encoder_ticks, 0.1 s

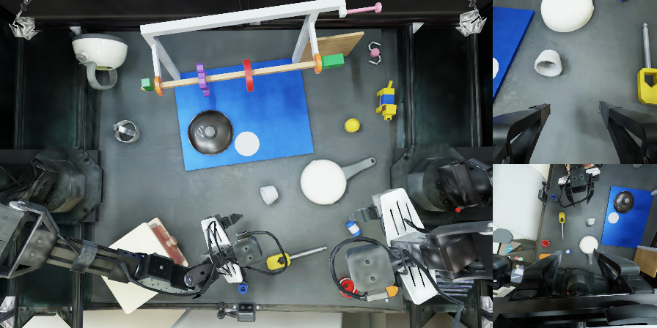R joints 18 -28 14 0 80 4, -89 -195 316, -12 38 -92, 96 27 -1, 63. L joints -26 18 16 53 44 -83, -107 1 68, 33 -55 -77, -91 -38 -13, 58. Camera 3 -10 870, 6 1 -100, 0 -100 -1
2251,1729,2203,2044,2957,2089,63,1748,2258,2229,2646,2548,1099,58

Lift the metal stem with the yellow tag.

2251,1730,2203,2044,2957,2089,63,1721,2279,2199,2693,2534,1051,58
